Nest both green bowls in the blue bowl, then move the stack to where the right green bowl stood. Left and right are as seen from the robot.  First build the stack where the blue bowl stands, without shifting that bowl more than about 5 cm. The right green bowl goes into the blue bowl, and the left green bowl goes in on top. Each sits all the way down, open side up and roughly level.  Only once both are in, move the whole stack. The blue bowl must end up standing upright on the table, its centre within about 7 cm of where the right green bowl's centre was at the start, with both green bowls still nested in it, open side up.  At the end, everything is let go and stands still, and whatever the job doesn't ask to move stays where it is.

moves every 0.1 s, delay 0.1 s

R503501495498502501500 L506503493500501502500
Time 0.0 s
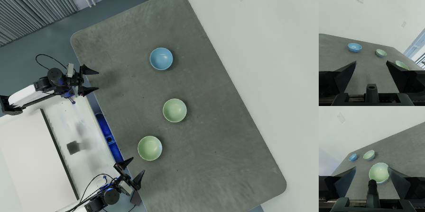C583 R476765213563532570553548430089 L425765315598520503510467406088

R506501491495503502500 L512505485500501504500
R509501486493504504500 L518507480500500507500
R511501483491505504500 L521507479501498507500
R509502486492504504500 L519503483501497505500
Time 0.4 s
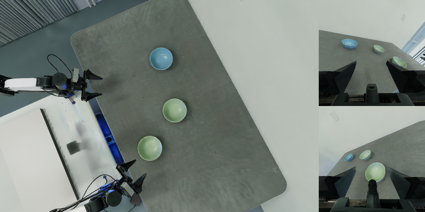C583 R479765207567540563546544423089 L430769305595530497507468405088

R507502487492503503500 L520502482500498505491
R508502487492504503500 L522502478500499506491
R509502486492504504500 L524504473500500506495
R507502489494503503500 L518501482499499503500
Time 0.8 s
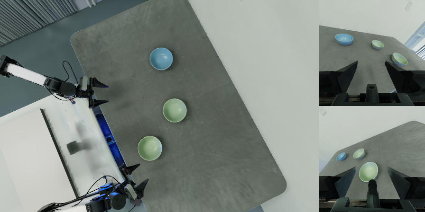C583 R483766202568549555540539417089 L438772296592540497509471405080

R506501489494503503500 L518501482499499504492
R507501488494504503500 L521503477499500506492
R509501486493505503500 L524507472499501507495
R507501489494503502500 L517504481499500505500
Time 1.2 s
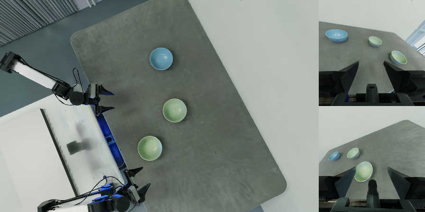C583 R485767197568555547533534412089 L444775287588548495510472405072

R507501488494503503500 L517504480500500505492
R509501486493504503500 L521506476500501506492
R510501485492505503500 L523510472500502508495
R507501488494504502500 L517506480500501506500
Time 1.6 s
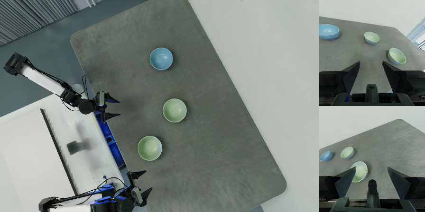C583 R488767193568561539528528408089 L452777278583555494511473404064

R507501488494504503500 L516507479500501506492
R509501486493505504500 L519510475500501508492
R510501484492506504500 L523512471500502509500
R507501488494504502500 L516510480500502507500
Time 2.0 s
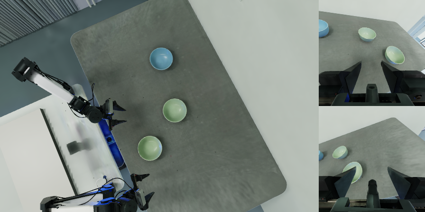C583 R491768188568567530521522405089 L459780268578562492511475404056

R507501488494504502500 L515511481500501507492
R509500486493505503500 L519513477501501509492
R511501483492506504500 L522515472501502510495
R507501487494504503500 L515512481501502507500
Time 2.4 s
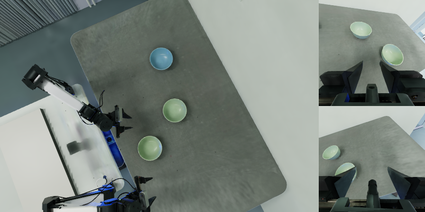C583 R494768183567572521515515402089 L466784260571570491511476403048

R507501488494504503500 L515514482500502507494
R508500488494504503500 L517515481500501508494
R508500487493504503500 L517516481501501508500
R506500489494504502500 L513514486501501507500
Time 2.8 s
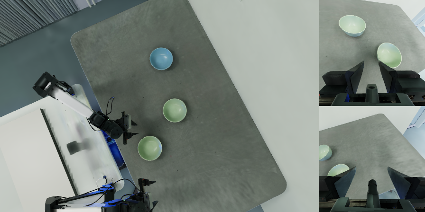C583 R497769179565575512510508401089 L472787252565575490511477403043

R505500491496503502500 L510512489501501506500
R504500493497502502500 L508511491501501505500
R503500494497502501500 L507510493501500504500
R503500495497502501500 L506509495501500504500
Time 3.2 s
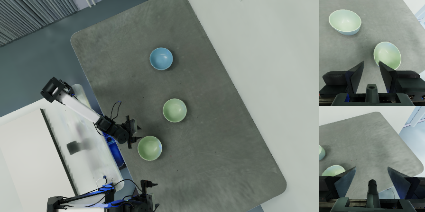C583 R498769176564577507507504400089 L476790248561578489510478403043

R503500496 L505509495501500503500
R503500497498501501500 L505509495500500503500
R503499496 L505509496500500503500
R503499496498502501500 L505508496501500503500
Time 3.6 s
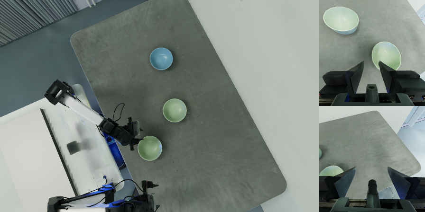C583 R499769175563578505506502400089 L477791246559580488510478403043

R502499497 L504507498
L502506500
L500505501
L501505501
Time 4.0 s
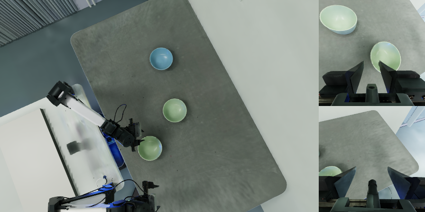C583 R500769174563578503505501400089 L478792245558581489510479403043

L501505501
L501505501
L501505501
L500505501
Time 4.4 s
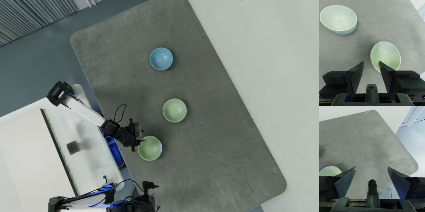C583 R500769174562578503504500400089 L478792245558581489510479403043

L500504501
L500502501
L501502501
L501502501
L501502501
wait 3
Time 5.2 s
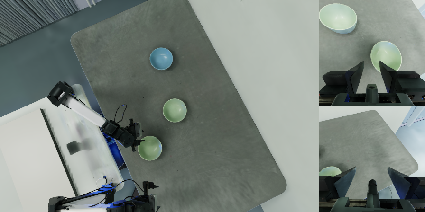C583 R500769174562578503504501400089 L478793245558581489511480403043

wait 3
L504505500
L508509500
L512513499
L514514498
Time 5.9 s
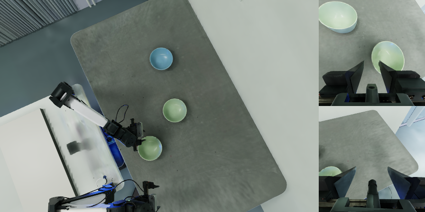C583 R500769174562578503504501400089 L481796246557582491512480403043

L513514497
L512512497
L509508496
L507505497
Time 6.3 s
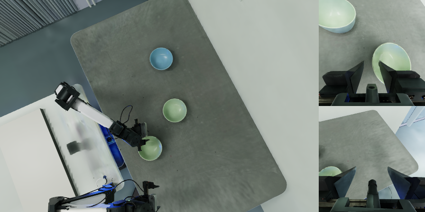C583 R500769174562578503504501400089 L485801245557582491513480403043

L504502497499502500460
L502501498499502500460
L500500498499501500472
L500500498500501500492
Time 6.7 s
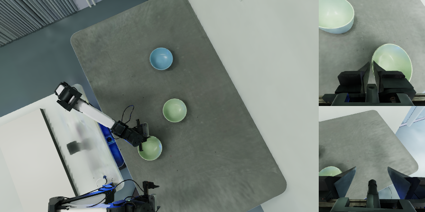C583 R500769174562578503504501400089 L486802245557582490512479403004

hold
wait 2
L500490500
L500480501
L500464507
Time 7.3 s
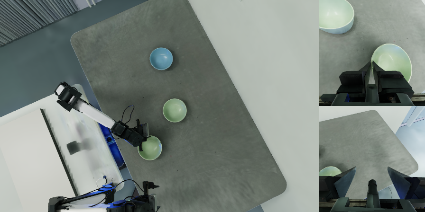C583 R500769174562578503504501400089 L486800245556582490512481403004

L501454513
L502457518
L500466519
L498483512
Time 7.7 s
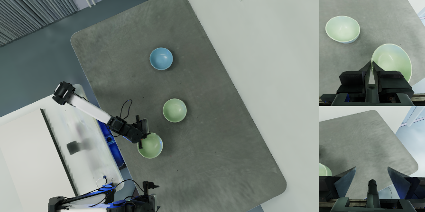C583 R500769174562578503504501400089 L487785251557581490512480403004

L499493504
L499498498
L500497498
L500497498
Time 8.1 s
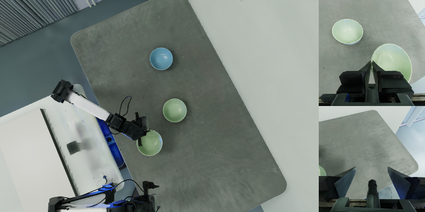C583 R500769174562578503504501400089 L486783253556582490512480403004

L500497498
L500498498
L500498498
L500497498
L500498498
L500498498
L500497498
L500497498
L501497508499499499497
L501497517
L503497530499496499497
L504496535499495498497
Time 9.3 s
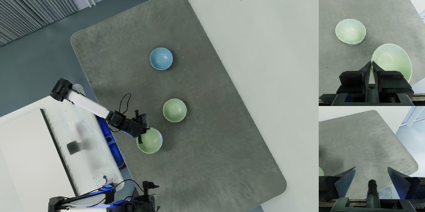C583 R500769174562578503504501400089 L487784259556582492515480403004

L503495531499496498497
L503495531499496498497
L503495532499496499497
L503496537499495499497
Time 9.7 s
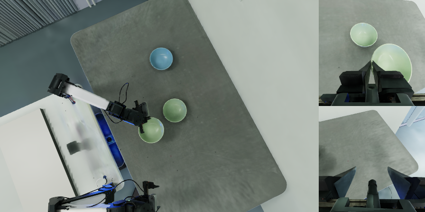C583 R500769174562578503504501400089 L488783272557582496521480404004

L502497526499497499497
L502497525499498499497
L502496529499497498497
L503495537500495498497
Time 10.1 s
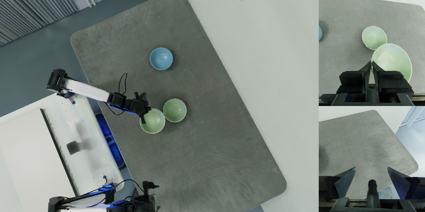C583 R500769174562578503504501400089 L488783284557582499527480406004

L503495527500497498497
L503496525499498499497
L503497529499497499497
L503497537500495499497
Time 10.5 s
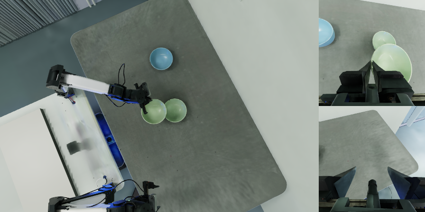C583 R500769174562578503504501400089 L489783296557582502532480408004

L501496526500497498497
L501496525499497498497
L503496529499497498497
L504496538500495499497
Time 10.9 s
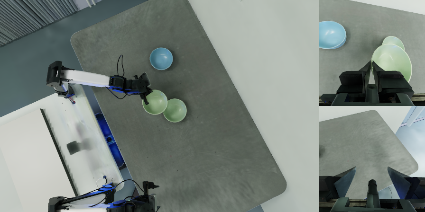C583 R500769174562578503504501400089 L489783308557582506538480410004

L503496527500497499497
L503497525499498499497
L502498528499497499497
L503497537500495499497
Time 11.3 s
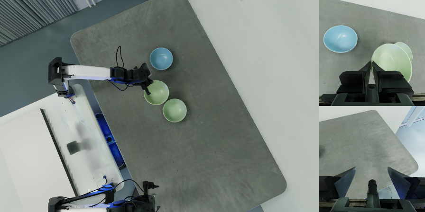C583 R500769174562578503504501400089 L490782320557582509543480412004

L503496526500497499497
L503497525499498499497
L503497529499497499497
L502498538500496499497
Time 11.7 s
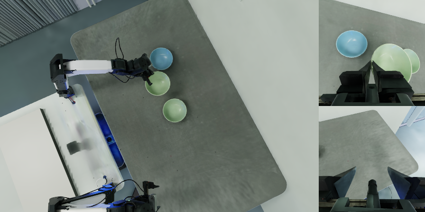C583 R500769174562578503504501400089 L491782332556582512548479415004

L502498527500497499497
L503499525500497499497
L504499528499497499497
L503499537499496499496
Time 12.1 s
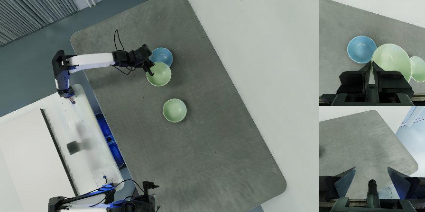C583 R500769174562578503504501400089 L492782344556582516553479418004

L501499527500497499497
L502501524500498499497
L504502524500498499497
L503503528500497499497
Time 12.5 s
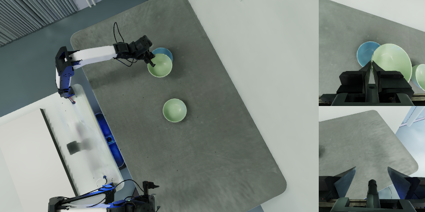C583 R500769174562578503504501400089 L493783356555582519558480421004

L502502523500497499497
L502500516
L502500512499499499497
L502501510
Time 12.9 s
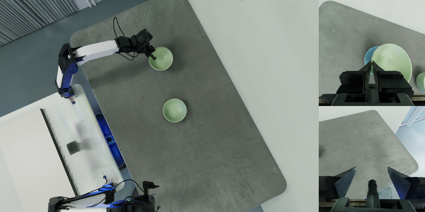C583 R500769174562578503504501400089 L493785364554582521561480423004

L502501508499499499497
L502501507
L503500507
L502500507500500499497
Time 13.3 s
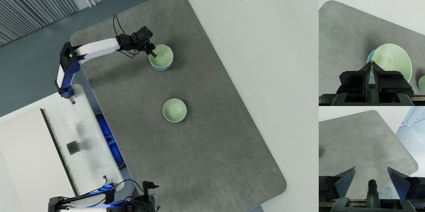C583 R500769174562578503504501400089 L493786367553582522562480424004

L502500507
L502499504
L502498501
L502498499
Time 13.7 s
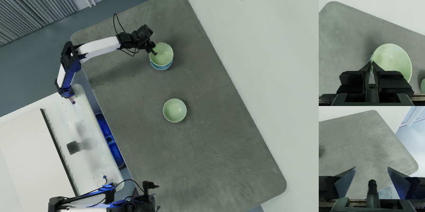C583 R500769174562578503504501400089 L493786369553582522563480425004

L502498499
L502498499
L502498499
L502498499
L502499499
L502498499
L501498499
hold
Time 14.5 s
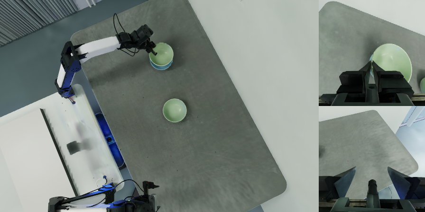C583 R500769174562578503504501400089 L494786369553582522562480424004

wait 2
L500505500
L500511500
L499517499
L500519500
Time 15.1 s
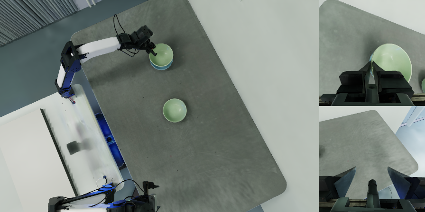C583 R500769174562578503504501400089 L493790369554582522562479424004

L500517500
L501514500
L500510500
L500507500
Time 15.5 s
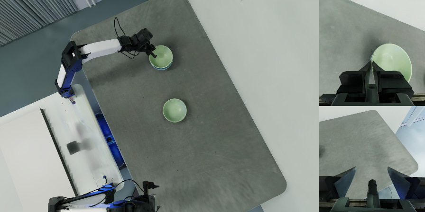C583 R500769174562578503504501400089 L493795369554581522562479424004

L500504500500499500539
L501502500500499500539
L500503500500499500528
L499503499500499501508
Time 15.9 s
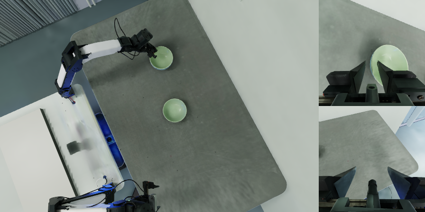C583 R500769174562578503504501400089 L493795369555581522562479424041

L499503499
L499503499
L499503499
L496494498
L494486497
L492472488500500500500
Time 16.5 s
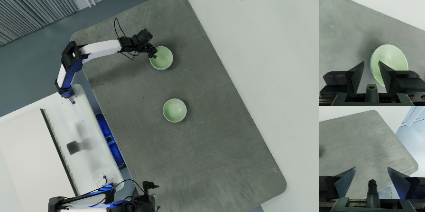C583 R500769174562578503504501400089 L492794368554581522562479424041

L491464481500501499500
L496477470500503499500
L500493464500503500500
L503503461501503501500
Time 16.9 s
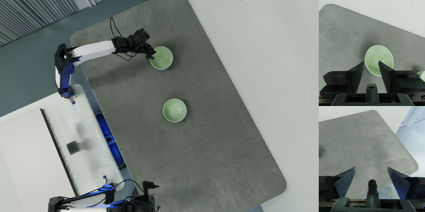C583 R500769174562578503504501400089 L491784358557580520558478422041

L506502463502503499500
L508503465502503497500
L508505465502503497500
L508505465502503498500
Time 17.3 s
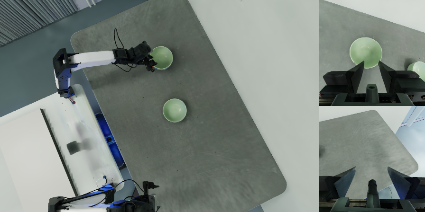C583 R500769174562578503504501400089 L494785344560578517553478418041

L509504465502503498500
L509505465501502498500
L508506464501502497500
L508506465502503497500
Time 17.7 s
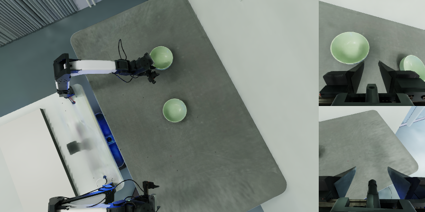C583 R500769174562578503504501400089 L497787329563576515547478415041

L508506465502503498500
L509506465502503498500
L509509465502503498500
L509509466502502498500
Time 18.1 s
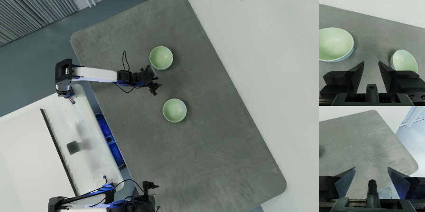C583 R500769174562578503504501400089 L501789315566574512541478411041

L511508468501502498500
L511507472501502498500
L510504477
L508503482502501499500
